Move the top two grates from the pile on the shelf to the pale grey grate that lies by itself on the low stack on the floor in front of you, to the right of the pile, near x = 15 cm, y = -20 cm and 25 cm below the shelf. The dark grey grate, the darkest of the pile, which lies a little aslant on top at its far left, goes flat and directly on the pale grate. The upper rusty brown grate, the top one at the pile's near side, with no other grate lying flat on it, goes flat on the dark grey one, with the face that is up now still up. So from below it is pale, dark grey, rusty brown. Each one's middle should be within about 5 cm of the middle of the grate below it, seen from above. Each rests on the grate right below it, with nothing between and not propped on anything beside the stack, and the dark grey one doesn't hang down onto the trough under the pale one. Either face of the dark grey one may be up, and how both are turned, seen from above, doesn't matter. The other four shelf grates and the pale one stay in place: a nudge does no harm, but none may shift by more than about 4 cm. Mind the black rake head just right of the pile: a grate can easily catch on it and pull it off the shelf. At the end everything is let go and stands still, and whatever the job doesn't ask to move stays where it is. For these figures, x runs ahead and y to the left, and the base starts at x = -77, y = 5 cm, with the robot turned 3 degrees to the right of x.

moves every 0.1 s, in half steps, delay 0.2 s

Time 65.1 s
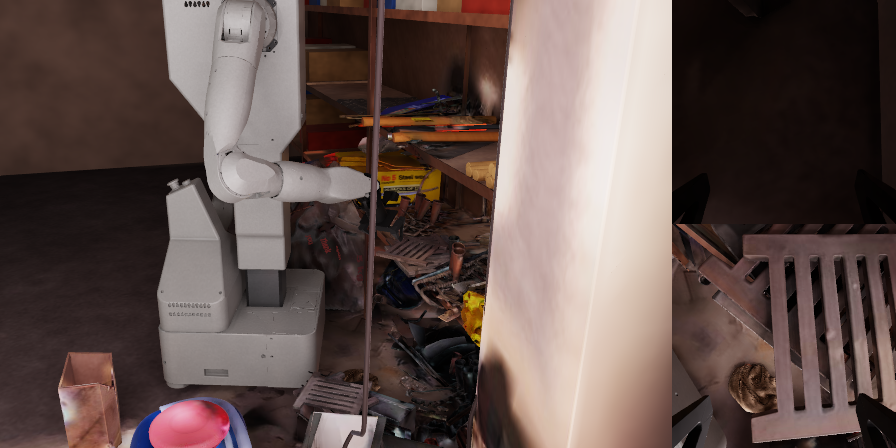C520 R542676696537585537581490442089e436606614 L409768817548588498495500400089e405615801 E482571

R530500546500492496500 Le489498500
R529500532500494496500 Le489498500
R527506522 L504504499e489498500
R523510517 L504504499e489498500
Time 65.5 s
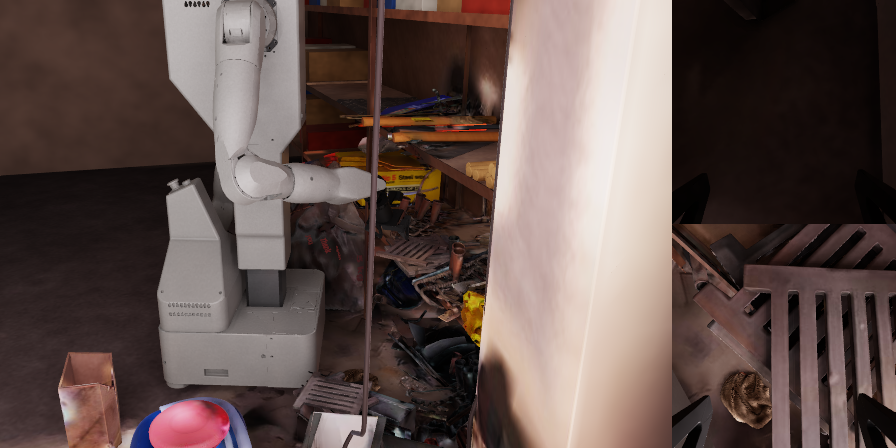C520 R547678703536586537584488446089e442608619 L410768818548588498496500400089e405615801 E482571

R518506519 L506502500e487498500
R511500519 L506502500e485496501
R511500511
R510504505 L496502495e487498499
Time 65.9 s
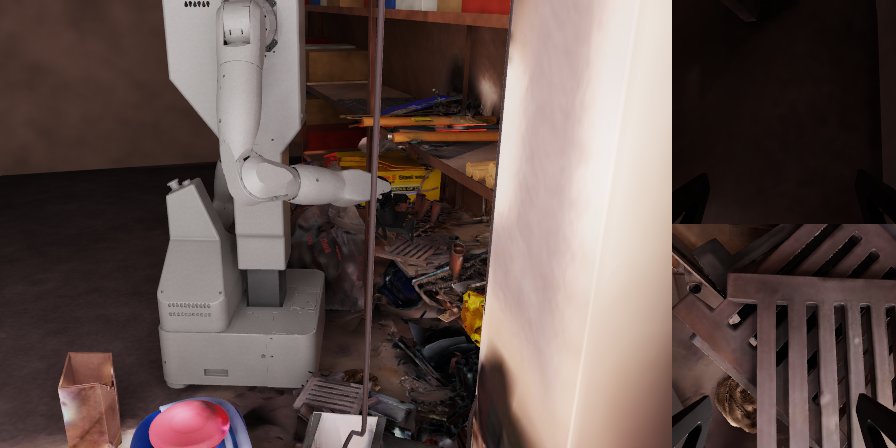C520 R550681704536586537583488446089e445609621 L412768819549587498496500400089e405615801 E482571

R512506504 L498502494e487498499
R513506506 L492502496
R509502507 L493504494
R505496509 L498504494e489498500
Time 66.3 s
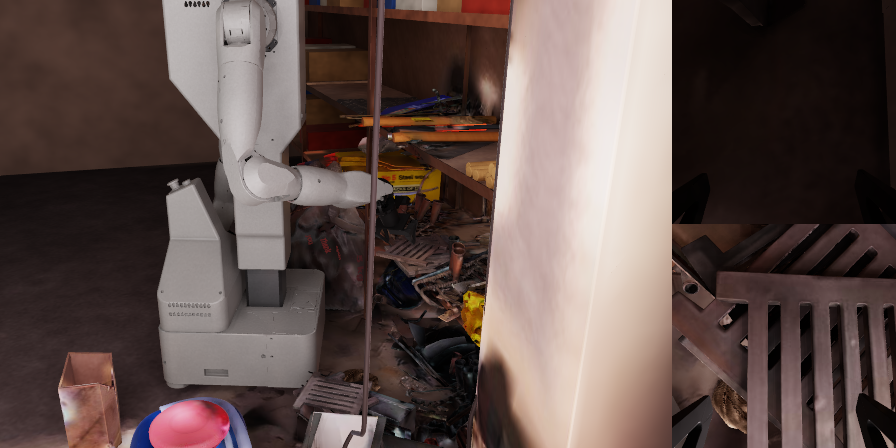C520 R551682703536586536583488446089e446610621 L411768820549587499496501400089e405615801 E482571

R504494511 L497504493e487498500
R502494512 L504502499e488498502
R502494510 L507502502e489498500
R502496510 L499502503
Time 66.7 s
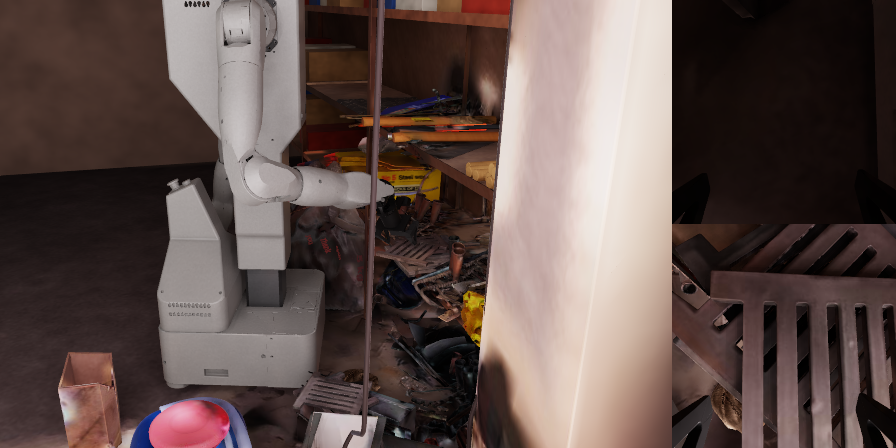C520 R552683703536586537583488446089e446610622 L410768818548588498495500400089e405615801 E482571

R502496510 L490504495
R502494510 L495504491e488498502
R502494510 L499504492e487496505
R502494510 L507502502e487496505
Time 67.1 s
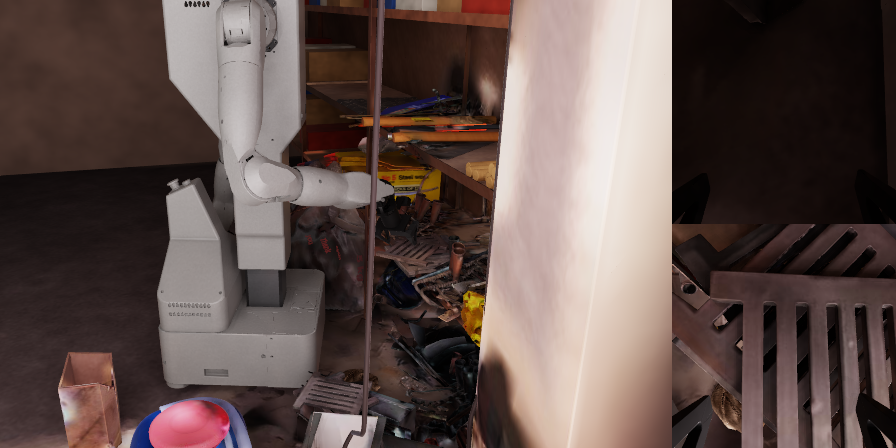C520 R552683703536586537583488446089e446610622 L410768819548588498496500400089e405615801 E482571

R502496510 L513502506e488498502
R502496510 L505502502e488496502
R503498507 L499502496e487496500
R503498507 Le487498500
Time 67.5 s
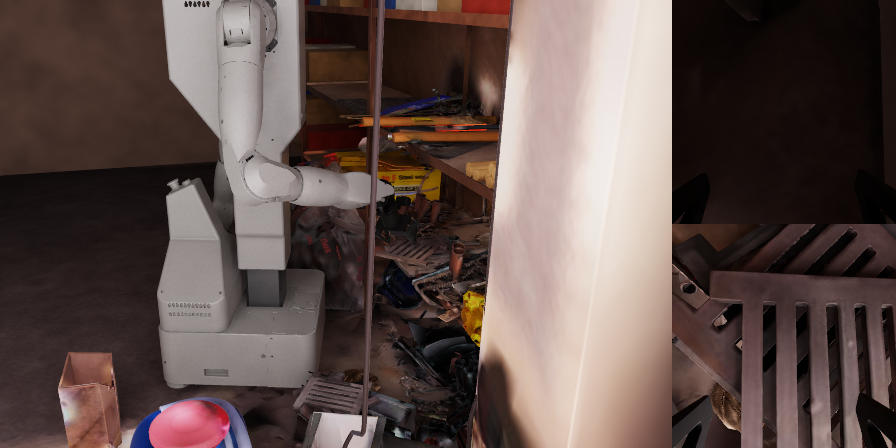C520 R552683703536586536583488446089e446610622 L410768819548588498496500400089e405615801 E482571

R501496508 Le487498500
R501496508 L497502497e487498499
R501498508 L499502496e487498499
R503498507 L499502496e487498500
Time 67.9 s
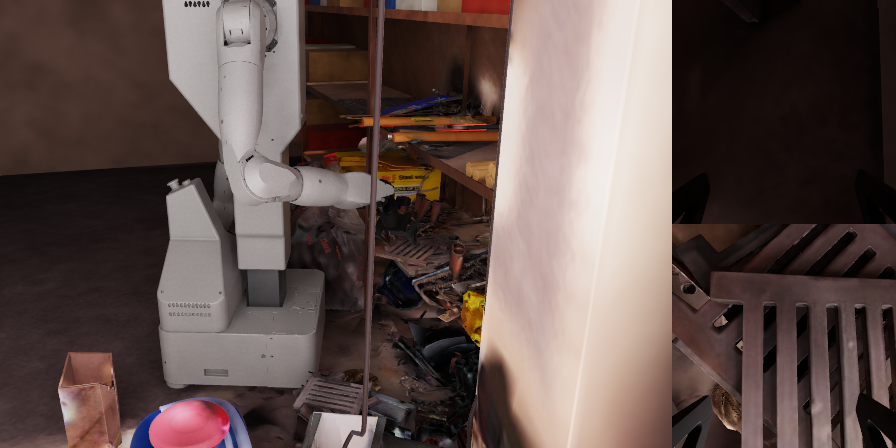C520 R552683703536586537583488446089e446610622 L411768819548588498496500400089e405615801 E482571

R503498507 L496504495
R503496507 L494504496
R501496508 L498504494e487498500
R501496508 L500502496e487496505
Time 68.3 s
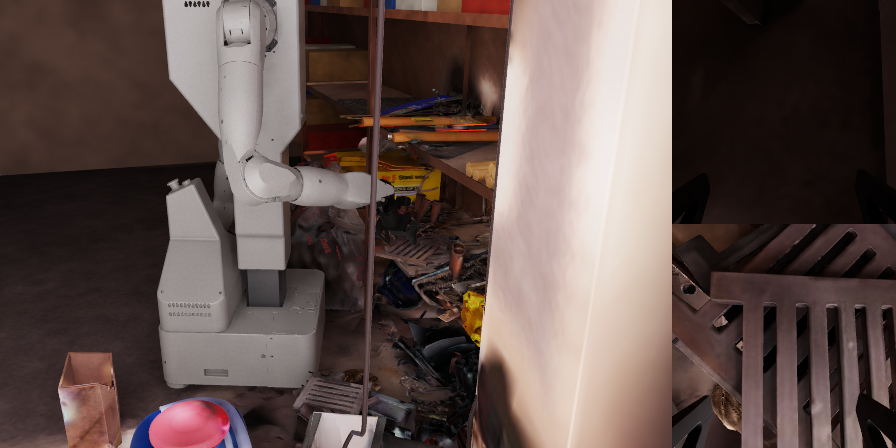C520 R552683703536586537583488446089e446610622 L410768819548588498495500400089e405615801 E482571

R503498507 L505502502e487496505
R501498508 L502502506e488498502
R503498507 Le487498500
R501498508 Le487498500
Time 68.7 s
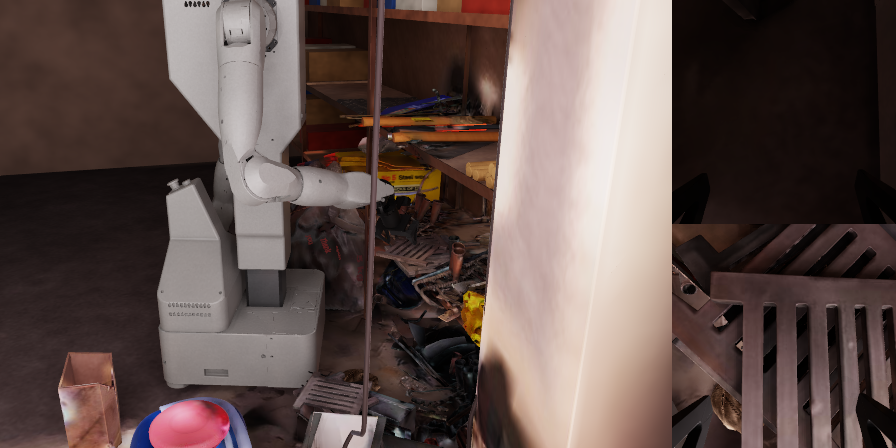C520 R552683703536586537583488446089e446610622 L410768818548588498496500400089e405615801 E482571

R501496508 L499502496e487498499
R503496507 Le487498500
R502498506 L497502497e487498500
R500498506 L494502496e487498499
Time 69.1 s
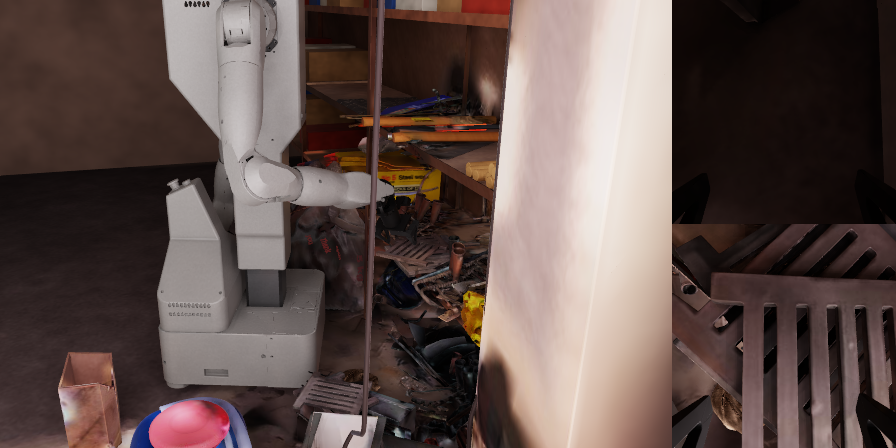C520 R552683703536586537583488446089e446610622 L411768819549587498496501400089e405615801 E482571

R501496508 Le489498500
R503498507 L499502496e489498500
R502498506 Le489498500
R502498506 L497504497
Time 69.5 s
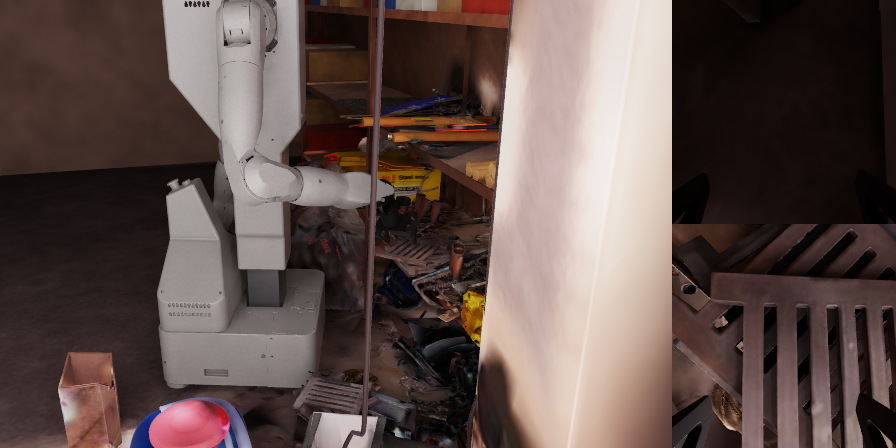C520 R552683703536586537583488446089e446610622 L411768819549587498495500400089e405615801 E482571

R501496508 L495504498
R503498507 L497504493e488498502
R503498507 L502502495e485496506
R503498507 L504502499e488496502
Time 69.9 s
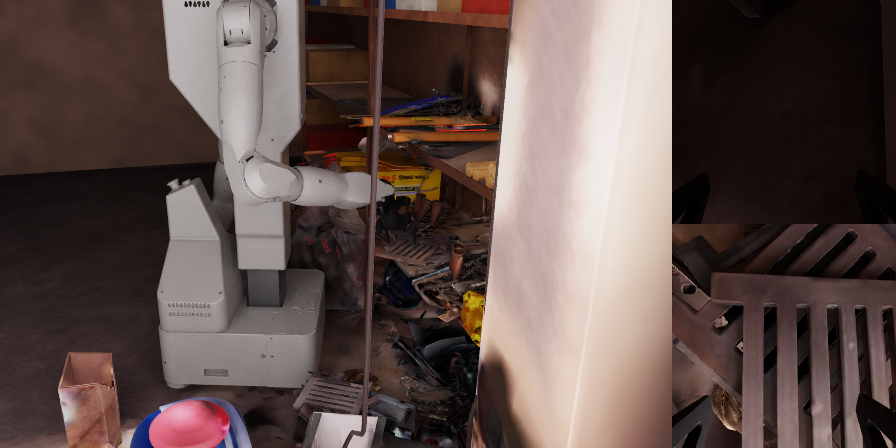C520 R552683703536586537583488446089e446610622 L409768819547588499496501400089e405615800 E482571

R501496508 L503502503
R501496508 Le489498500
R500498506 Le489498500
R501498504 L499502496e489498500
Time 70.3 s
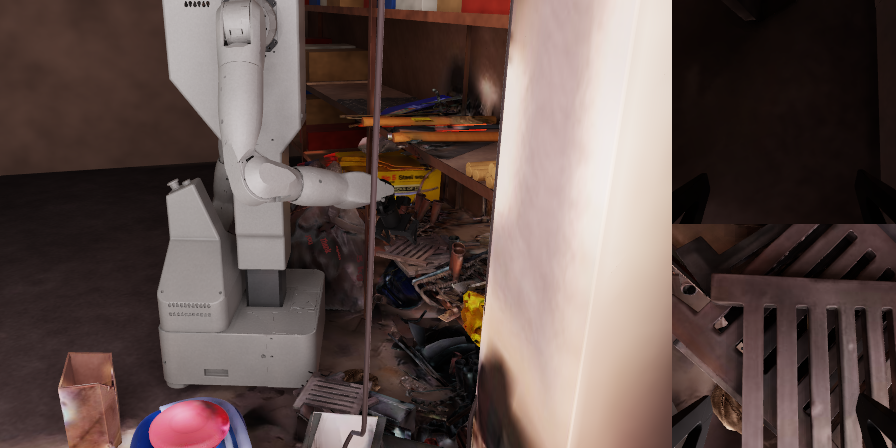C520 R552683703536586537584487446089e446610622 L410768818548588498496500400089e405615801 E482571

R501500504 L499502496e489498500
R501500504
R501500504 L497502497
R501500504 L499504496
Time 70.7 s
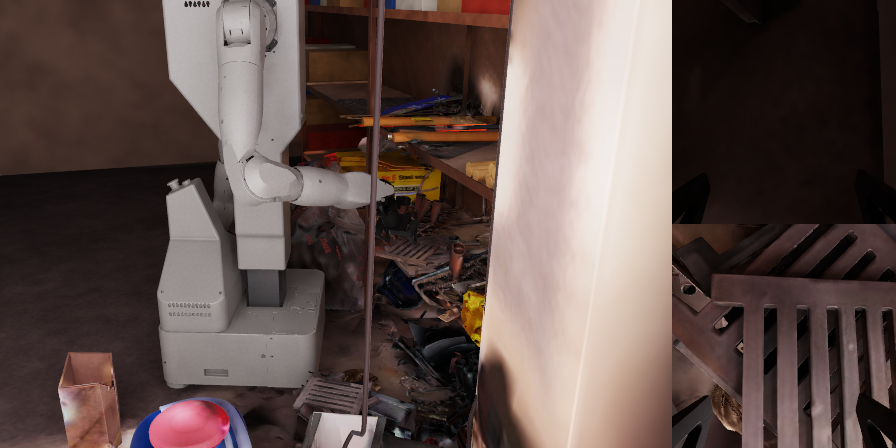C520 R552683703536586537584487446089e446610622 L411768819548588498496500400089e405615801 E482571

L499504496
L499504496e488498502
L503502497e486496503
L508502499e486496503
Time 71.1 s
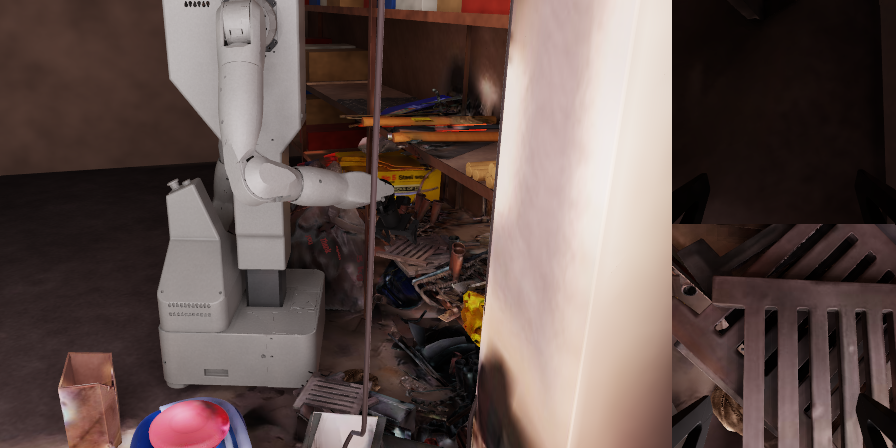C520 R552683703537585537584487447089e446610622 L410768819548588498496500400089e405615801 E482571

Le485496501
L493502498
L490502497
L495502498e489498500
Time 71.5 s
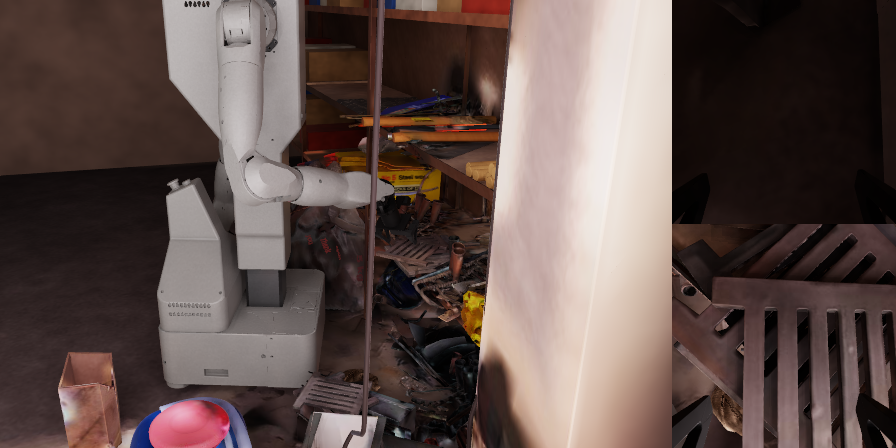C520 R552683703537585537584487447089e446610622 L411768819549587498496500400089e405615801 E482571

L497504497
L495504498
L498504494e488498502
L502502495e485496506
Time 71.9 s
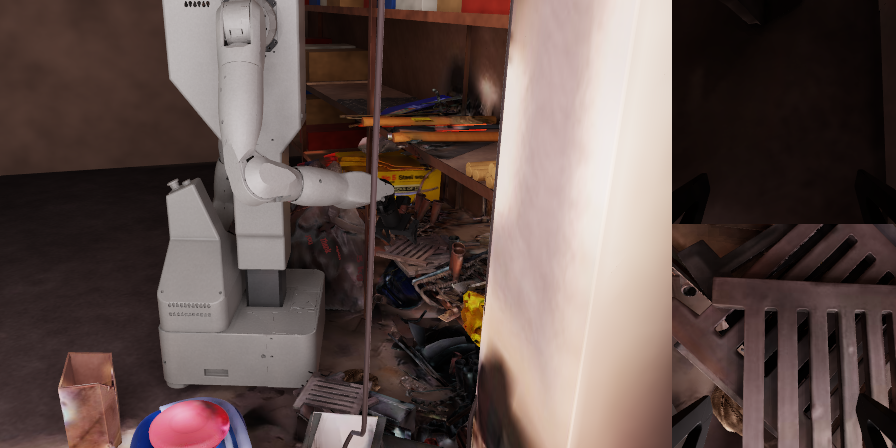C520 R552683704537585537584487447089e446610622 L410768819548588498496500400089e405615801 E482571

L508502499e487496505
L503502503e488496502
Le489498500
Le489498500
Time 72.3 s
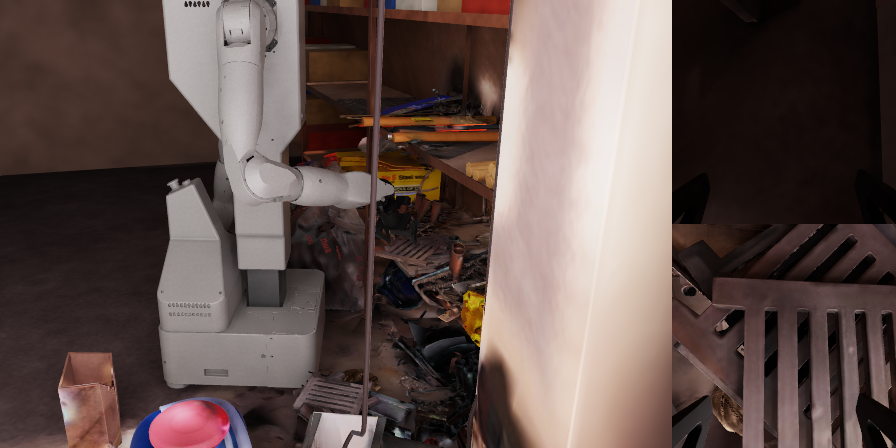C520 R552683704537585537584487447089e446610622 L410768818548587498496500400089e405615801 E482571

Le487498500
L501502497e487498500
L502502499e489498500
L499502498
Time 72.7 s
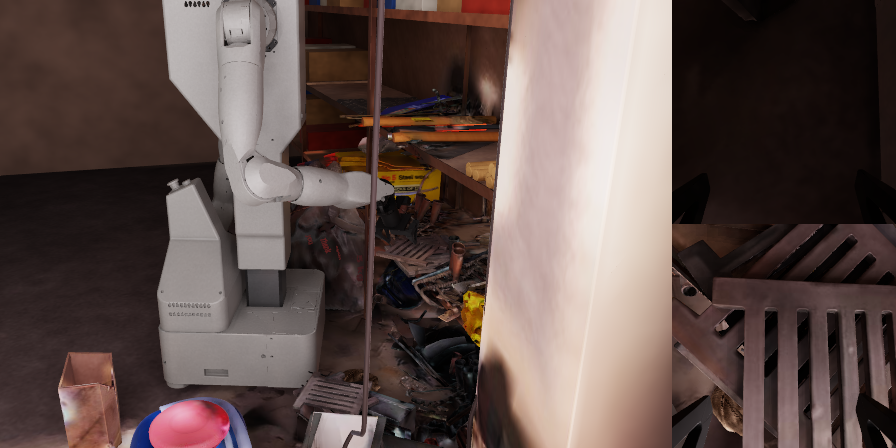C520 R552683704537585537584487447089e446610622 L410768818548587498496500400089e405615801 E482571

L494504496
L494504496
L497502497e486496503
L502502495e484496504
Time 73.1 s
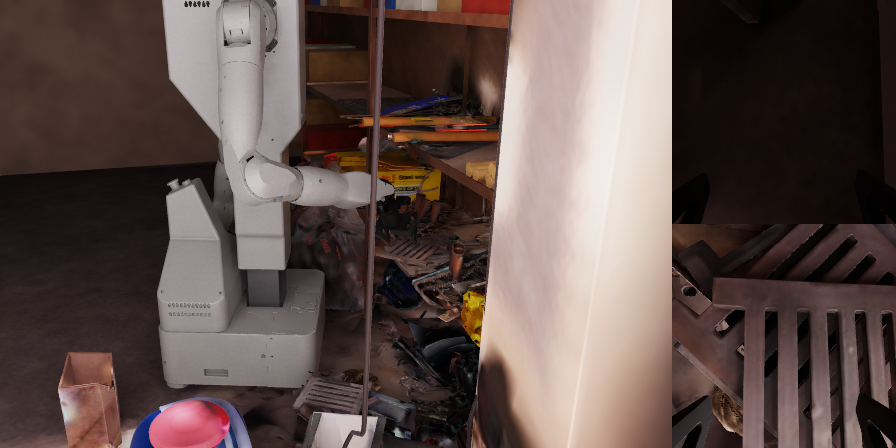C520 R552683704537585537584487447089e446610622 L410768819548588498496500400089e405615801 E482571

L502502495
L496504495e489498500
L495502498
Le487498500
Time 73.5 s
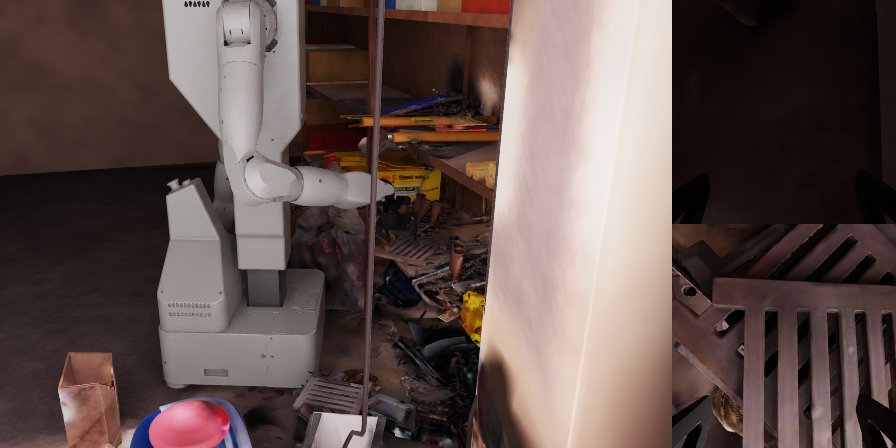C520 R552683704537585537584487447089e446610622 L410768818548588498496500400089e405615801 E482571

L504502505e489498500
L497502499
L500504494e489498498
L501504497e490498495
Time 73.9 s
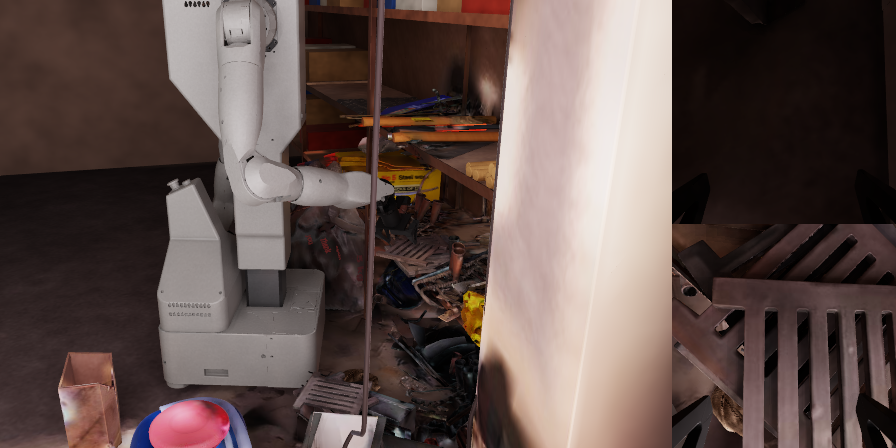C520 R552683704537585537584487447089e446610622 L410768819548588498496501400089e405615801 E482571

L502504495e489498498
L495502493
L489502493
R507502489501498502500 L490502497
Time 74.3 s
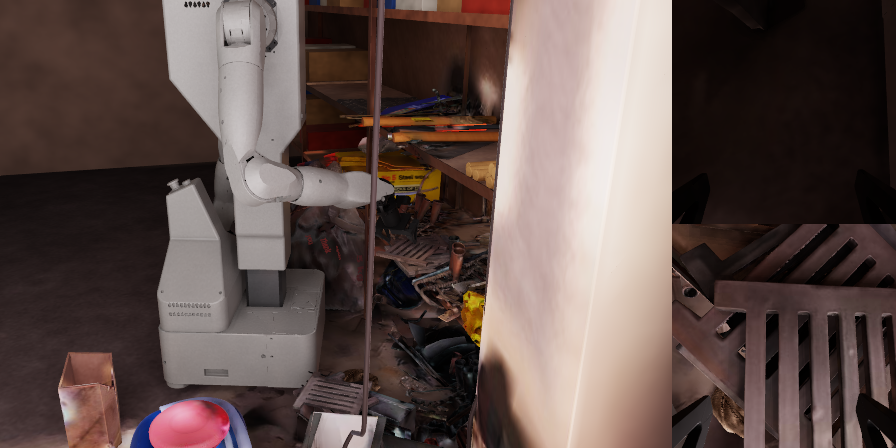C520 R552682704537585537584487447089e447610622 L412768820549587499496501400089e404615802 E482571

R513500482 L496504495e493498505
R519506482 L497504497
R516516481 L504504500e493500505
R513518484 L508504505e494500502
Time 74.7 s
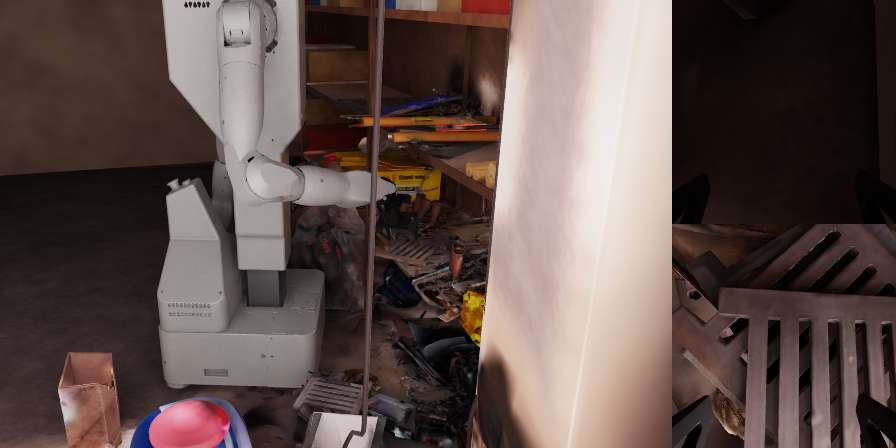C520 R554681704536585539585488448089e448610622 L409768817548588497496499400089e403614802 E482571

R513512489 L506504504e493500503
R510508492501500502493 Le490498502
R505506496501500502493 Le488498502
R500510496504500505495 Le488498502
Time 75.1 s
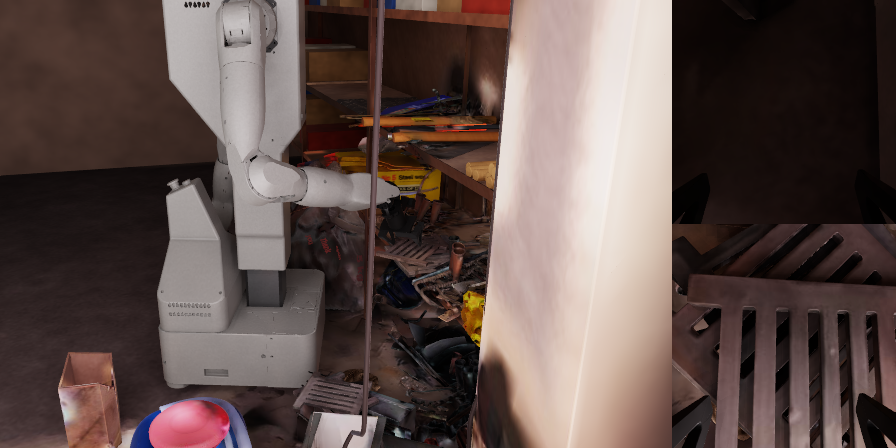C520 R556683701535585538585488448087e450610621 L410768817548588498496500400089e403614802 E482571

R502514495505500509500 L504502500e488498502
R499516496506500511500 L503502501e488498502
R500518496506502511500
R497520497506502511500 L497504497e489498500
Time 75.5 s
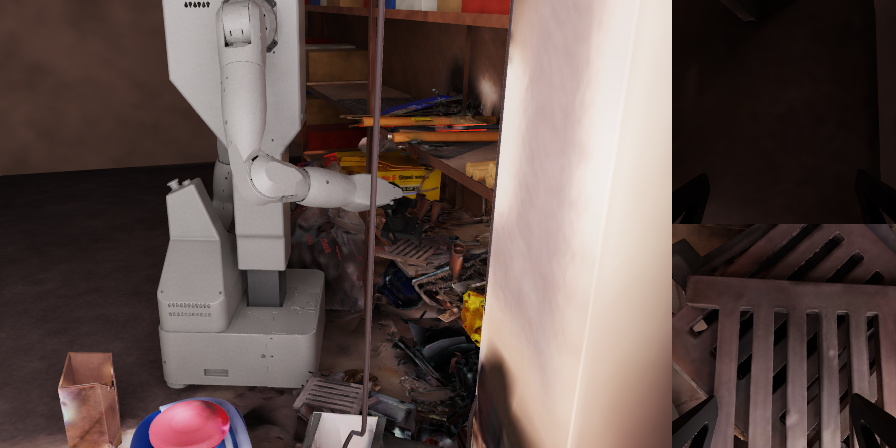C520 R556684701531585542586494449082e451610621 L411768819548587498496500400089e403614802 E482571

R491524499505502513500 Le490498502
R491522499501502508500 Le488498502
R496516500 L504502499e488498502
R496516500 L506502498e487498500
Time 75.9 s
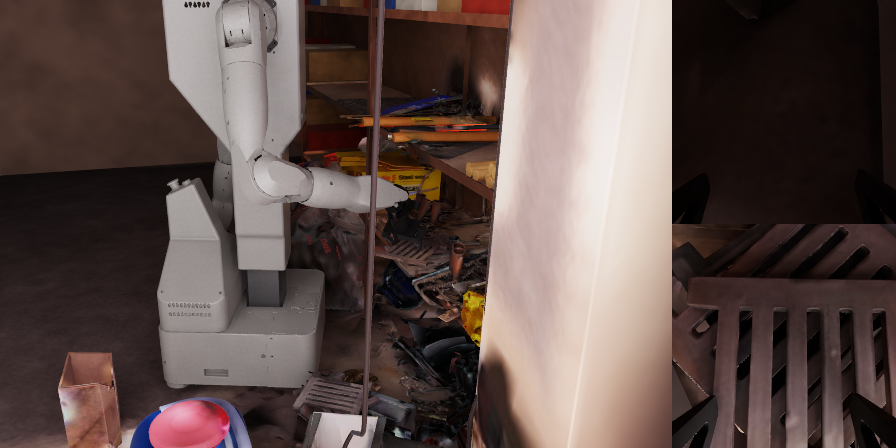C520 R556685701526585545586501448082e453609622 L410768818548588498496500400089e403614802 E482571

R496516500
R496516500 L493504494
R496516500 L492504496
R496516500 L498504494e492500501
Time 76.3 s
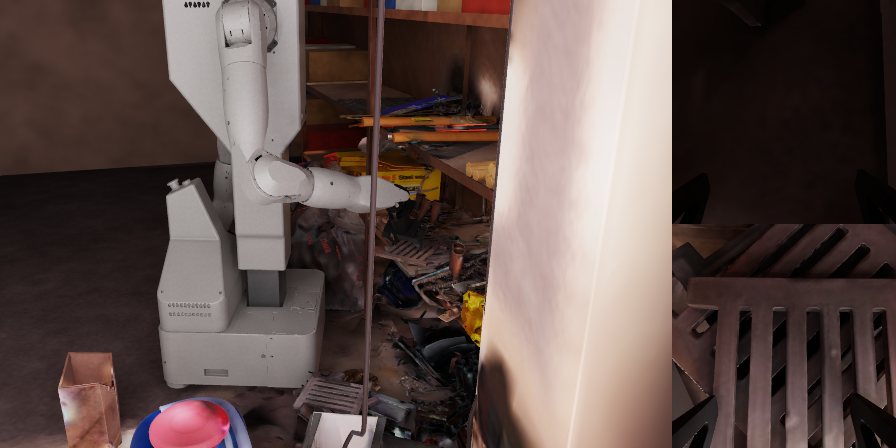C520 R556685701526585545585502448082e453609622 L412768819549587499496501400089e403614802 E482571

R496516500 L498504494e491498503
R496516500 Le491498503
R496516500 L504504500e492500501
R495516498 L505504502e492500501
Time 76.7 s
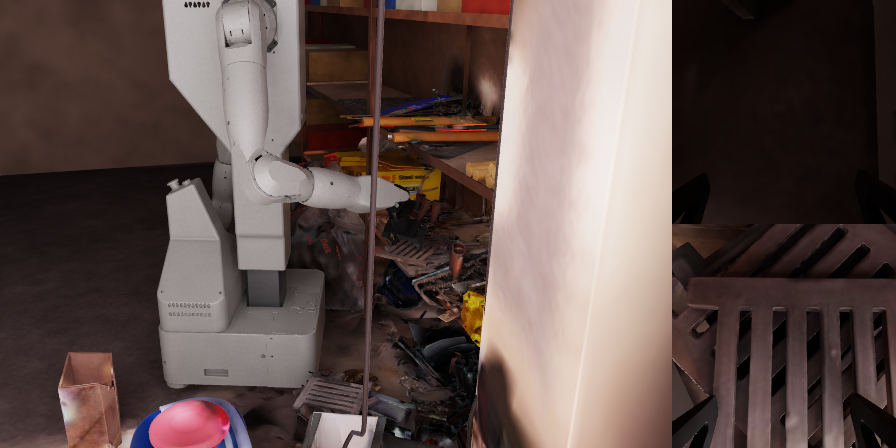C520 R556685701526585545585502448082e453609622 L410768817548588497496500400089e403614802 E482571

R496516500 L503502501e490498502
R496516500 L504502500e490498502
R496516500 L500502500
R496516500 L494504496
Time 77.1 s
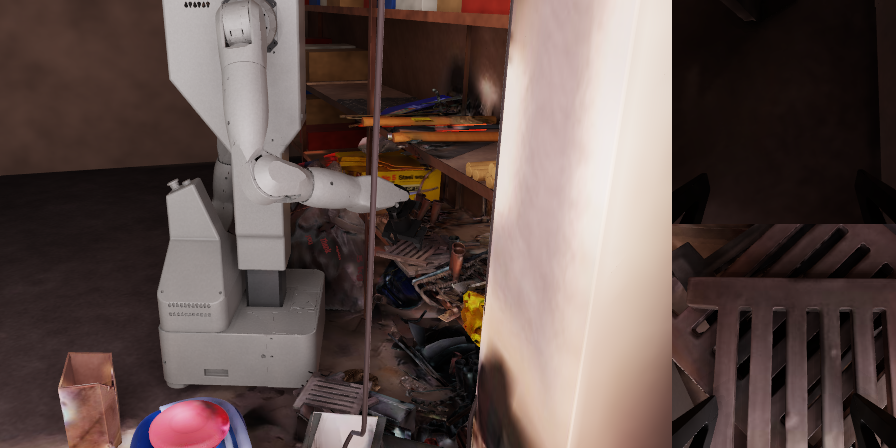C520 R556685701526585545585502448082e453609622 L411768819549587498496501400089e403614802 E482571

R496516500 L492504496
R496516500 L497504497e492500501
R496516500 L497504497e490498502
R496516500 L503504497e490498502
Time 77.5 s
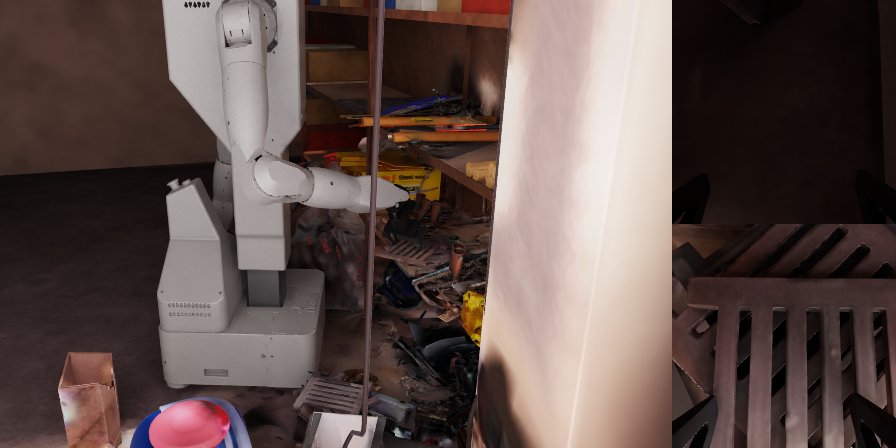C520 R556685701526585545585502448082e453609622 L410768819548588498496500400089e403614802 E482571

R495516498 L506504500e492498501
R496516500 L504504499e490498502
R496516500 L503504497e490498502
R496516500 L503504497e490498502
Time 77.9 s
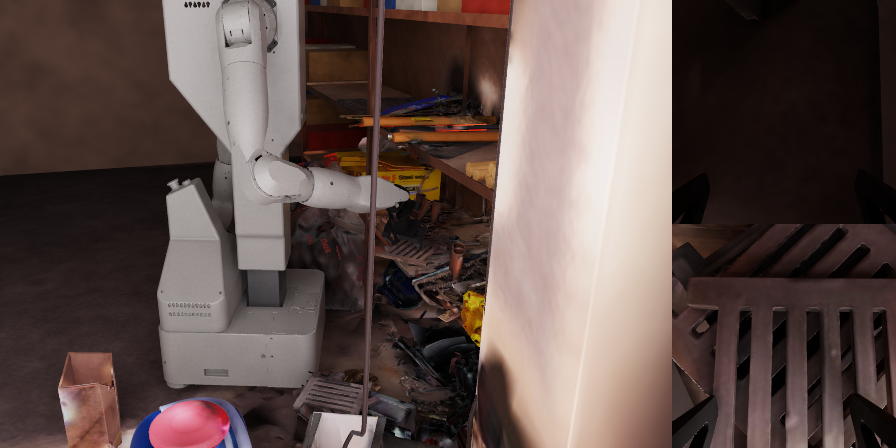C520 R556685701526585545585502448082e453609622 L410768818548588498496500400089e403614802 E482571

R496516500 L503504497e489498500
R496516500 L504502499e489498500
R496516500 Le490498502
R495514498 L494502496
